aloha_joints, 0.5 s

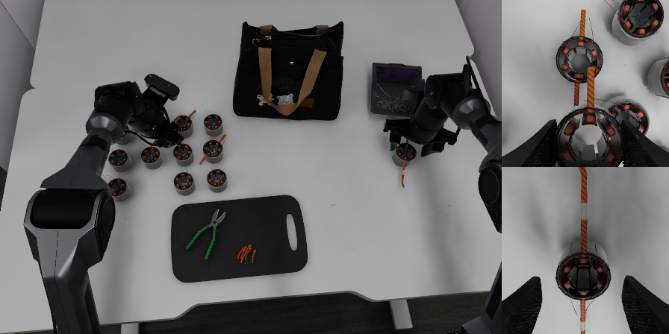R joints -5 124 -91 -1 60 18, 427 -318 59, 1 0 -100, -33 -95 -1, 62. L joints -7 124 -100 -11 53 36, 493 221 82, 23 -18 -96, -61 -80 0, 46. Camera -3 56 897, 44 -2 -90, -7 -100 -1
[-0.125, 2.168, -1.744, -0.192, 0.918, 0.630, 0.45, -0.082, 2.156, -1.585, -0.025, 1.053, 0.308, 0.61]

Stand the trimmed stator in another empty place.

[-0.008, 2.343, -2.019, -0.291, 1.019, 0.833, 0.00, -0.082, 2.156, -1.584, -0.025, 1.053, 0.308, 0.62]
